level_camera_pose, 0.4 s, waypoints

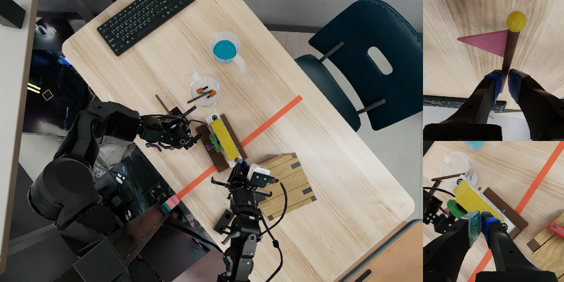R 77 849 1, 0 61 79, 91 32 -25, 0. L -135 1035 151, -23 88 40, -80 6 -60, 7. Camera 1074, 0 100 6, 100 0 0
R519712250500561579591532475000 L466759288477588540420506440007

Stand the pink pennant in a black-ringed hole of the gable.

R504720247515529595596517479000 L470743285506599516433516428000
